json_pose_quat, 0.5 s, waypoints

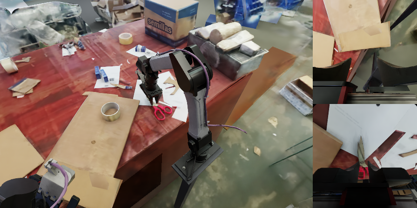R 350 -366 27, 17 -4 -98, -14 -99 1, 27. L 132 158 145, 43 -46 -77, -87 -45 -22, 86. Camera -132 6 697, 51 -42 -75, -63 -77 0
{"right": {"position": [0.350, -0.366, 0.027], "rotation": [0.013, 0.994, -0.071, 0.086], "gripper": 0.027}, "left": {"position": [0.132, 0.158, 0.145], "rotation": [0.077, 0.784, -0.521, 0.328], "gripper": 0.086}}

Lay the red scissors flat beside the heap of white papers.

{"right": {"position": [0.346, -0.365, 0.021], "rotation": [0.009, 0.995, -0.067, 0.078], "gripper": 0.000}, "left": {"gripper": 0.087}}
